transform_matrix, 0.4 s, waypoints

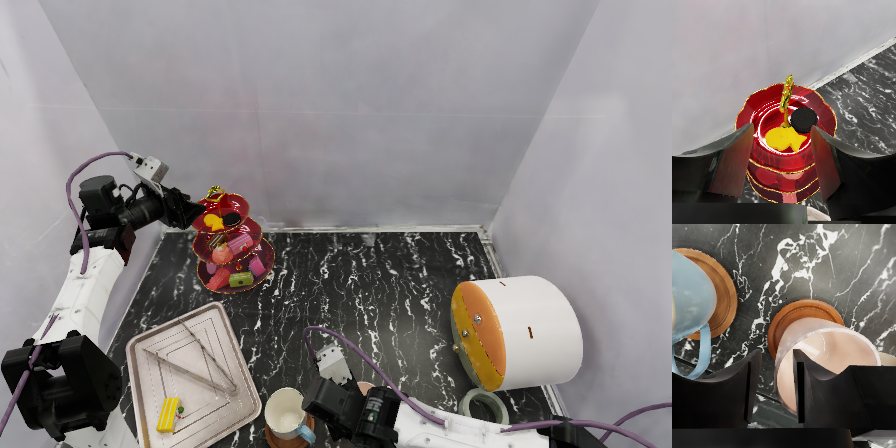R 159 -45 79, 49 23 -84, 48 -87 5, 32. L 550 311 324, 81 -57 -15, -57 -82 1, 57. Camera -52 -33 857, 70 0 -71, 0 -100 0
right matrix: 0.724 0.484 0.491 0.159 0.429 -0.874 0.229 -0.045 0.539 0.045 -0.841 0.079; gripper: 0.032
left matrix: 0.126 -0.575 0.809 0.550 -0.080 -0.818 -0.569 0.311 0.989 0.007 -0.149 0.324; gripper: 0.057

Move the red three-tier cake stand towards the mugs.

right matrix: 0.655 0.534 0.535 0.153 0.424 -0.845 0.324 -0.048 0.625 0.015 -0.780 0.128
left matrix: 0.118 -0.558 0.821 0.581 -0.074 -0.830 -0.553 0.293 0.990 0.005 -0.139 0.313; gripper: 0.056
